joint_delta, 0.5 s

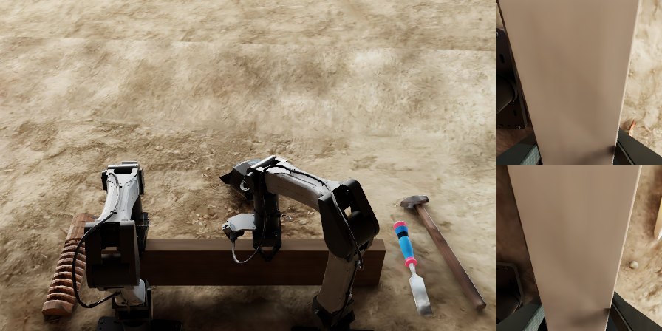R joints 44 85 68 -76 -1 -50, 170 -66 128, -5 -3 -100, 100 7 -5, 41. L joints 7 63 52 -80 -1 -87, 147 254 124, -2 2 -100, 100 7 -1, 40. Camera -841 -82 1266, 76 5 -65, 6 -100 0

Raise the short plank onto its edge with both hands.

R500472465508501518459 L491497478521517506460
